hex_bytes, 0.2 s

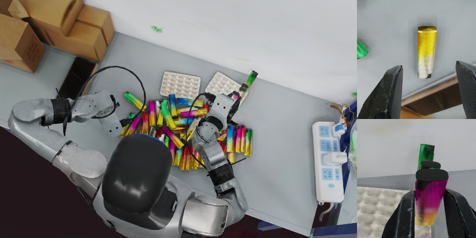R 165 1173 409, 56 26 78, 82 -12 -55, 20. L -215 1198 383, -11 97 22, -89 0 -45, 38. Camera 1261, 0 96 28, 100 0 0

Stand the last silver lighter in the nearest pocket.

7CE7E98327B97EC767FFF80C8098A47FB80A80189E
